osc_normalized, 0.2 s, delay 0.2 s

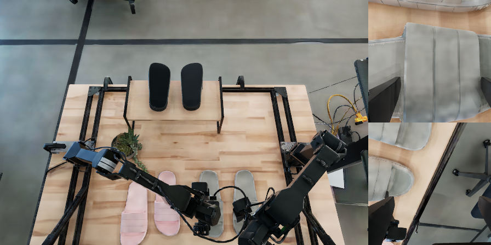R -296 -181 186, -22 15 -96, -92 -37 15, 79. L -214 -75 53, -2 -45 -89, -100 1 1, 77. Camera -303 15 1047, 43 0 -90, 0 -100 0

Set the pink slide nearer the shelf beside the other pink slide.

[0.000, 0.000, 0.000, 0.000, 0.000, 0.000, -0.99, 0.002, 0.023, 0.047, 0.000, 0.000, 0.000, -1.00]
